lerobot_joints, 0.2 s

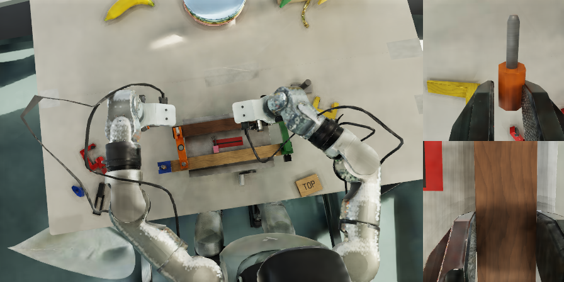R joints -89 -34 74 27 32 35 63, 338 -15 83, -2 42 -91, 100 5 1, 30. L joints -91 59 -81 47 -9 -1 -87, 342 255 129, -1 5 -100, -100 4 1, 13. Camera 176 101 833, 16 -2 -99, -10 -99 0
{"right_j1.pos": -89.4, "right_j2.pos": -34.4, "right_j3.pos": 74.0, "right_j4.pos": 27.1, "right_j5.pos": 31.7, "right_j6.pos": 35.3, "right_j7.pos": 63.3, "right_grip.pos": 37, "left_j1.pos": -91.3, "left_j2.pos": 59.5, "left_j3.pos": -81.1, "left_j4.pos": 47.5, "left_j5.pos": -8.6, "left_j6.pos": -1.0, "left_j7.pos": -87.3, "left_grip.pos": 16}

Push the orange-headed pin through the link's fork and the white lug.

{"right_j1.pos": -89.4, "right_j2.pos": -34.4, "right_j3.pos": 74.0, "right_j4.pos": 27.1, "right_j5.pos": 31.7, "right_j6.pos": 35.3, "right_j7.pos": 63.3, "right_grip.pos": 0, "left_j1.pos": -96.7, "left_j2.pos": 63.5, "left_j3.pos": -87.5, "left_j4.pos": 34.9, "left_j5.pos": -15.3, "left_j6.pos": 10.9, "left_j7.pos": -84.9, "left_grip.pos": 0}
